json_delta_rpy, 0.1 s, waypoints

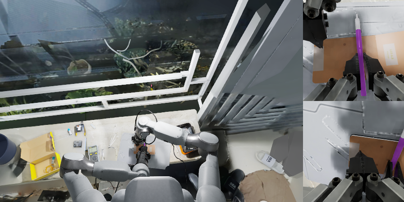R 387 97 32, -19 18 -97, 3 -98 -18, 0. L 362 47 17, 58 -3 -81, -6 -100 0, 7. Camera 52 10 1366, 45 -1 -89, -1 -100 1

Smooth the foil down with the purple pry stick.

{"right": {"position": {"x": -8.3, "y": 0.5, "z": -6.5}, "rotation": {"roll": -0.2, "pitch": 0.1, "yaw": 0.1}}, "left": {"rotation": {"roll": 0.0, "pitch": 0.2, "yaw": 0.0}, "grip": 0.00}}
